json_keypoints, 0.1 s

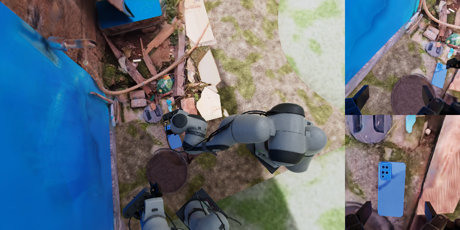R 445 57 168, -4 5 -100, -35 -94 -3, 88. L 343 363 502, 47 -2 -88, 2 -100 3, 88. Camera 415 130 1429, 10 -9 -99, -67 -74 0
{"right": {"points": [450.3, 50.4, 287.8, 464.0, 107.3, 169.9, 426.2, 5.8, 166.3]}, "left": {"points": [286.8, 364.7, 607.5, 344.2, 308.4, 503.2, 342.1, 416.7, 500.0]}}

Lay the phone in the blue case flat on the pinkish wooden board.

{"right": {"points": [446.9, 79.9, 252.8, 459.8, 136.5, 134.7, 416.6, 37.1, 132.1]}}
